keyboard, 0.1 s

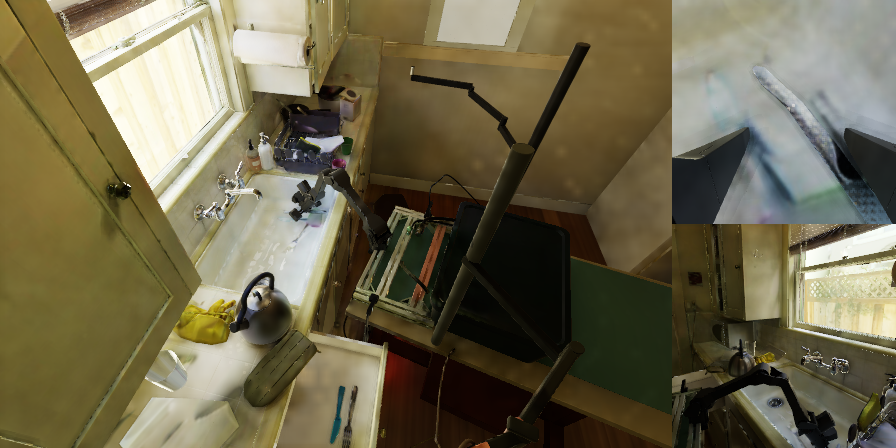R -194 1233 1228, -45 83 33, 60 1 80, 86. Camera 1250, 0 73 68, 100 0 0

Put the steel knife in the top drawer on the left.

> r1 s1 q1 l1 x40
